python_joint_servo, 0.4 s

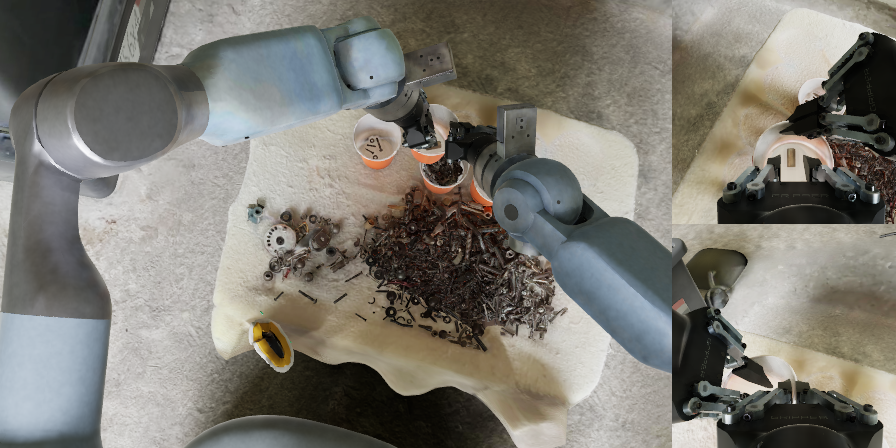R joints 13 50 -64 91 106 -25 31, 622 -59 179, 55 34 -76, 38 -91 -13, 5. L joints -42 -80 106 -67 -98 29 21, 604 -33 165, 16 -35 -92, -91 -41 0, 25. Camera 132 -10 1302, 26 7 -96, 25 -97 0
right.servo_j([0.228, 0.866, -1.109, 1.596, 1.854, -0.441, 0.537])
right.gripper.move(0.005)
left.servo_j([-0.729, -1.397, 1.855, -1.169, -1.707, 0.510, 0.362])
left.gripper.move(0.025)

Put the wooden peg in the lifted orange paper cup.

right.gripper.move(0.000)
left.servo_j([-0.824, -1.250, 1.808, -1.361, -1.826, 0.500, 0.219])
